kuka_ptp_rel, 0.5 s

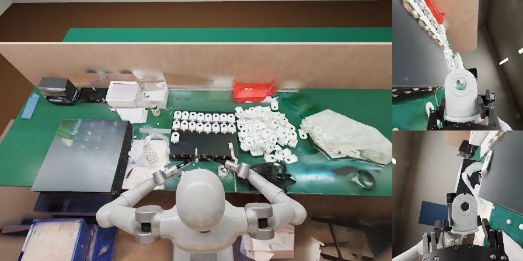R joints 19 46 -55 -88 109 20 35, 416 -32 170, 40 91 4, 25 -6 -97, 70. L joints -24 50 67 -92 -116 8 -30, 410 37 156, 49 -87 -2, -21 -14 97, 53. Camera -81 14 1349, 51 1 -86, -3 -100 -2

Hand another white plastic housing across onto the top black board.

R: PTP_REL {A1 -3.97, A2 19.39, A3 1.84, A4 -25.42, A5 0.68, A6 -8.38, A7 -33.02}
R: GRIP(70.6)
L: PTP_REL {A1 -15.71, A2 0.21, A3 -3.50, A4 -5.38, A5 -0.05, A6 14.10, A7 42.83}
L: GRIP(41.9)
